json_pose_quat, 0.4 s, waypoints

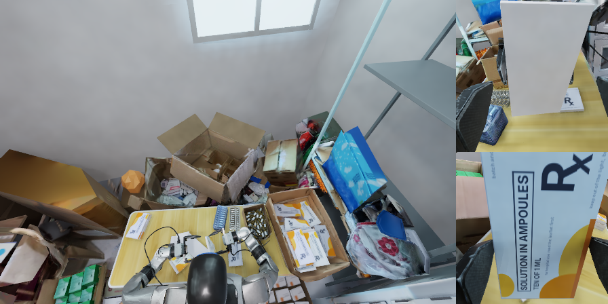R 208 26 162, -20 97 -12, 94 22 26, 76. L 196 84 189, 10 -99 -3, -97 -9 -20, 80. Camera -49 -63 1125, 67 -3 -74, -7 -100 -3
{"right": {"position": [0.208, 0.026, 0.162], "rotation": [0.454, -0.393, -0.636, -0.485], "gripper": 0.076}, "left": {"position": [0.196, 0.084, 0.189], "rotation": [0.411, 0.482, -0.534, 0.560], "gripper": 0.080}}

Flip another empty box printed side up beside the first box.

{"right": {"position": [0.214, 0.013, 0.126], "rotation": [0.344, -0.303, -0.810, -0.367], "gripper": 0.065}, "left": {"position": [0.212, 0.115, 0.165], "rotation": [0.315, 0.495, -0.684, 0.432], "gripper": 0.082}}
